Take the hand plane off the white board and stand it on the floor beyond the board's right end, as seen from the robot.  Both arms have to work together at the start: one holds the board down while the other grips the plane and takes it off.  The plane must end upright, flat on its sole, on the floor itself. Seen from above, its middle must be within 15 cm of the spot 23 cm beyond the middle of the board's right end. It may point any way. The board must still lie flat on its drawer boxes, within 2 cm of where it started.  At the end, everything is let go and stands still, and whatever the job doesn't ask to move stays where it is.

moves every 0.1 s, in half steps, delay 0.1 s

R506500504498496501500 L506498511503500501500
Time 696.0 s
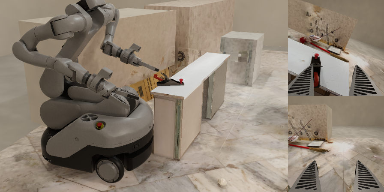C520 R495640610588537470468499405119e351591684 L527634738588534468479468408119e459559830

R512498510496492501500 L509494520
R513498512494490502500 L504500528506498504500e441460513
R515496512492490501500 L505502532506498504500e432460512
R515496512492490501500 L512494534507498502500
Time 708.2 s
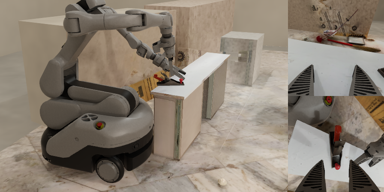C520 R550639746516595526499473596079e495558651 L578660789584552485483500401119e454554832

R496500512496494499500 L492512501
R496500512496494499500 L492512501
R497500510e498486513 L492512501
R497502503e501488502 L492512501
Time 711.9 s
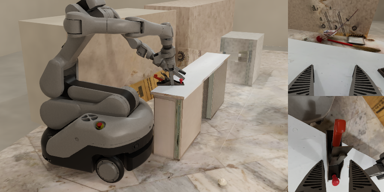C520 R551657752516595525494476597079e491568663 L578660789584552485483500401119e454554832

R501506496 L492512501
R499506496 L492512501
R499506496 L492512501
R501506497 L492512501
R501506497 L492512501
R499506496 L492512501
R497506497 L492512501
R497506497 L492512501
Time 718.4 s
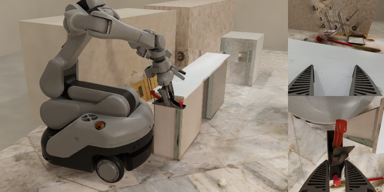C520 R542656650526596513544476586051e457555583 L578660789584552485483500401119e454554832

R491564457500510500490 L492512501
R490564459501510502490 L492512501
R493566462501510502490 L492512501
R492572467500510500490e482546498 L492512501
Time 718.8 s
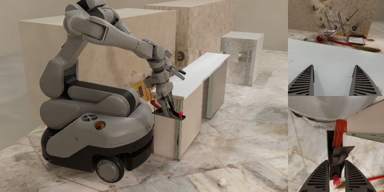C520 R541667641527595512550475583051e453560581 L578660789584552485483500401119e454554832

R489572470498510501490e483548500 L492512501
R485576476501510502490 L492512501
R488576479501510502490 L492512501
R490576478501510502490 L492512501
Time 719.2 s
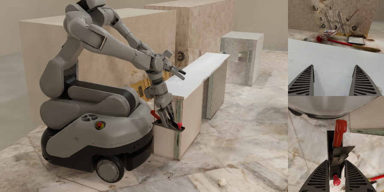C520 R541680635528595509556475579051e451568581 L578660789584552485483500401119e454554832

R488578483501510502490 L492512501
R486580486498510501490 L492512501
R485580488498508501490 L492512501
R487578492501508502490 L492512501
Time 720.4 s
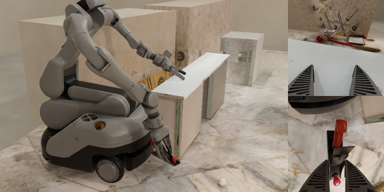C520 R537724627530595503572476565051e451592591 L578660789584552485483500401119e454554832

R485578505501508502490 L492512501
R486578507501510502490 L492512501
R486576507500510500490e491558541 L492512501
R484578508500508500490e489558546 L492512501
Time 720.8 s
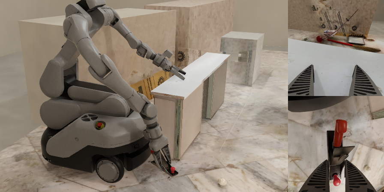C520 R536738626530595501577476559051e451601597 L578660789584552485483500401119e454554832

R477584508501508502490 L492512501
R476578511501508504490 L492512501
R485546516 L492512501
R486540514501502502490 L492512501
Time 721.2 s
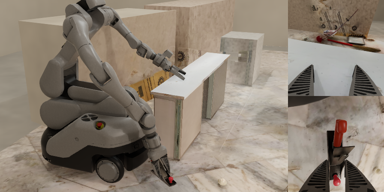C520 R534752626530596498581476554051e450610606 L578660789584552485483500401119e454554832

R491542512 L492512501
R487544511500502500490 L492512501
R486536515503502501490 L492512501
R488530513 L492512501
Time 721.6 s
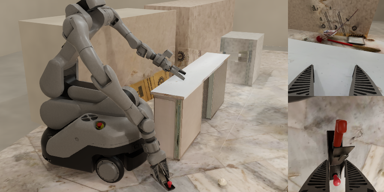C520 R533759626530595497582476552051e450615612 L578660789584552485483500401119e454554832

R491524512501502502490 L492512501
R491520512 L492512501
R491516512 L492512501
R493516509 L492512501
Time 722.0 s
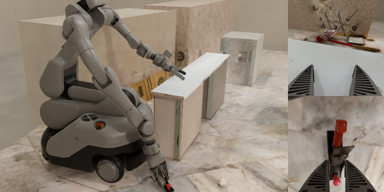C520 R533763627529596497583476550051e451617617 L578660789584552485483500401119e454554832

R494512508 L492512501
R493510511 L492512501
R493512509 L492512501
R494514508 L492512501
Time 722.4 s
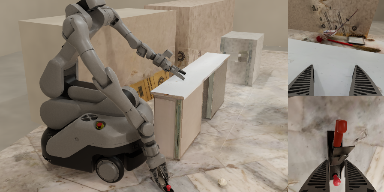C520 R533765627529596497583476550051e451618619 L578660789584552485483500401119e454554832

R494510508 L492512501
R493506511 L492512501
R493504509 L492512501
R494504508 L492512501
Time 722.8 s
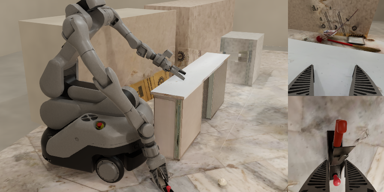C520 R532766627529596497583476550051e451619621 L578660789584552485483500401119e454554832

R494504508 L492512501
R494504506 L492512501
R494504506 L492512501
R494504506 L492512501
R496504508 L492512501
R496502508 L492512501
R494502508 L492512501
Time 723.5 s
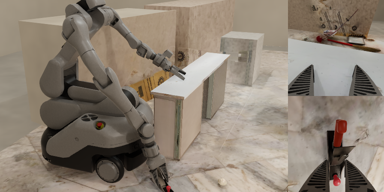C520 R532766627529596497583476550051e451619621 L578660789584552485483500401119e454554832

R494504506 L492512501
R495504504 L492512501
R495504504 L492512501
R494504508 L492512501
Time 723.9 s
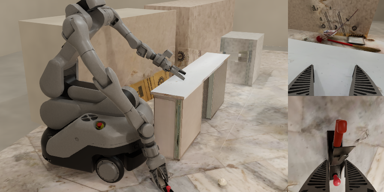C520 R532766627529596497583476550051e451619621 L578660789584552485483500401119e454554832

R494502506 L492512501
R494502506 L492512501
R495504504 L492512501
R496504501 L492512501
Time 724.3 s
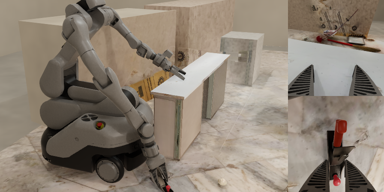C520 R532766628529596497583476550051e451619621 L578660789584552485483500401119e454554832

R497502503 L492512501
R496502508 L492512501
R494504508 L492512501
R496504506 L492512501
R496504506 L492512501
R494502506 L492512501
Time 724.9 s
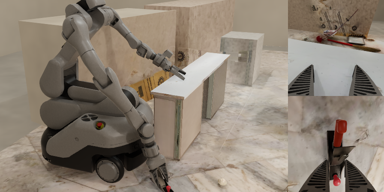C520 R532766627529596497583476550051e451619621 L578660789584552485483500401119e454554832

R494502508 L492512501
R496504506 L492512501
R496504501 L492512501
R496504506 L492512501
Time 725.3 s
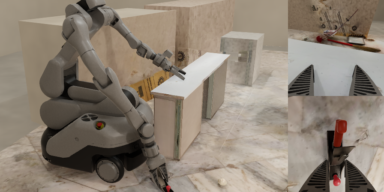C520 R532766627529596497583476550051e451619621 L578660789584552485483500401119e454554832

R494502508 L492512501
R494502508 L492512501
R495504504 L492512501
R496504501 L492512501
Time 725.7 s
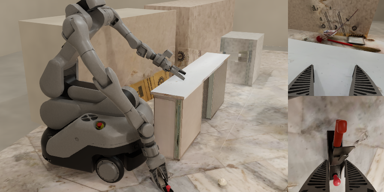C520 R532766628529596497583476550051e451619621 L578660789584552485483500401119e454554832

R495502504 L492512501
R494502508 L492512501
R496504506 L492512501
R497504503 L492512501
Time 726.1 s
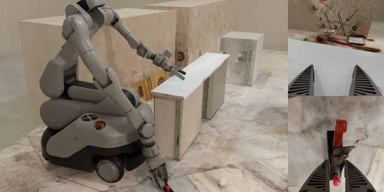C520 R532766627529596497583476550051e451619621 L578660789584552485483500401119e454554832

R496502506 L492512501
R494502508 L492512501
R494504506 L492512501
R495504504 L492512501
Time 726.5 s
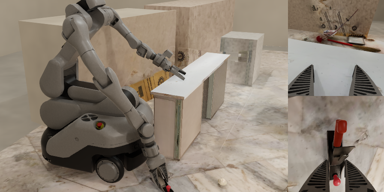C520 R532766627529596497583476550051e451619621 L578660789584552485483500401119e454554832

R495504504 L492512501
R494504506 L492512501
R494502506 L492512501
R494502506 L492512501
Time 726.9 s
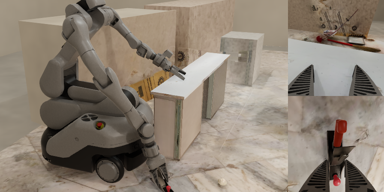C520 R532766627529596497583476550051e451619621 L578660789584552485483500401119e454554832

R495504504 L492512501
R496502501 L492512501
R497502503 L492512501
R497504503 L492512501
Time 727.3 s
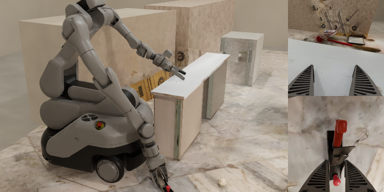C520 R532766628529596497583476550051e451619621 L578660789584552485483500401119e454554832

R496504501 L492512501
R496502506 L492512501
R495502510 L492512501
R494504508 L492512501
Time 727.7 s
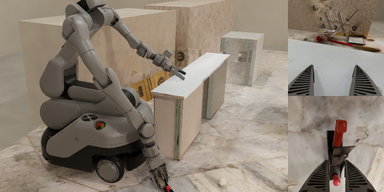C520 R532766627529596497583476550051e451619621 L578660789584552485483500401119e454554832

R495504504 L492512501
R495502504500500500535 L498504501
R494502506502500499535 L504496499
R493498505500500500531 L506490500
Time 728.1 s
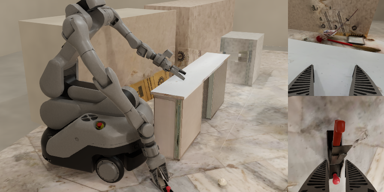C520 R533765628530595497583476550066e451619621 L578660789584553485483500401119e454554832

R492494501501500502507 L510486499
R496484499 L504486499
R497476497 L499486496
R499472496 L495486498
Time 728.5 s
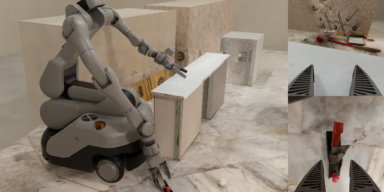C520 R532763628529596498584475549084e450617617 L580656789584553486483500401119e454553832

R497472492 L496486499
R495474493 L496486499
R494474494 L496486499
R494474494 L496486499
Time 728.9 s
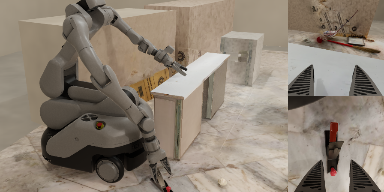C520 R533756628529596498584475549084e450614611 L580653789584553486483500401119e451551832

R494476494 L496488499
R494476494 L496490499
R494476494 L496490499
R495476493 L497488499
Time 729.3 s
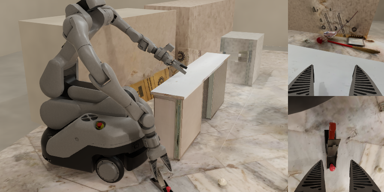C520 R533751627529596498584475549084e449610605 L580649789584553486483500401119e449550832

R494476494 L497488499
R494474496 L496488499
R494474494 L496488499
R494476494 L497488499
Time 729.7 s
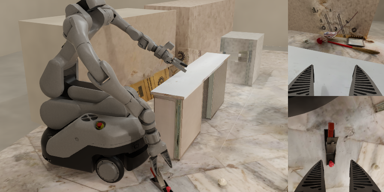C520 R534745627529596498584475549084e449607601 L580646789584553486483500401119e448548832

R494478494 L497490499
R492488496 L496496499
R493500498e491504499 L496500499
R491506499e492508503
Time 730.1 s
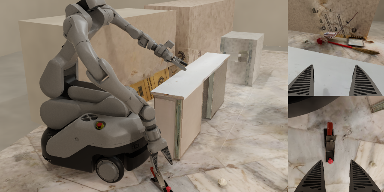C520 R535740626530595498584475549084e448604599 L580644789584553486483500401119e446547832

R484510503
R484510503 L499502496
R488508502 L499502496
R490506501
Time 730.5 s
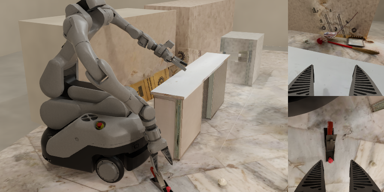C520 R534740626530595498584475549084e448605599 L580644789584553486483500401119e446547832

R494504500
R494504502
R494504502
R494502502
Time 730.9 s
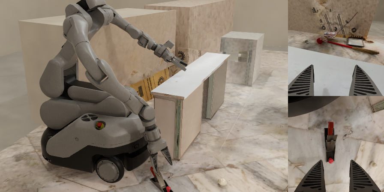C520 R534741625530596498584475549084e447605599 L579644789583553485483500401119e446547832

R496502501
R496502501
R496502501
R496502501
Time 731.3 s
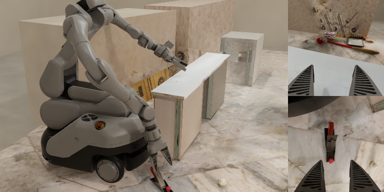C520 R534741625529596498584475549084e447605599 L579644789583553485483500401119e446547832

R496502501
R496502501
R496502501
R496502501
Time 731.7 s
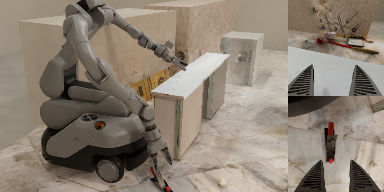C520 R534741625529596498584475549084e447605599 L579644789583553485483500401119e446547832

R496502501
done
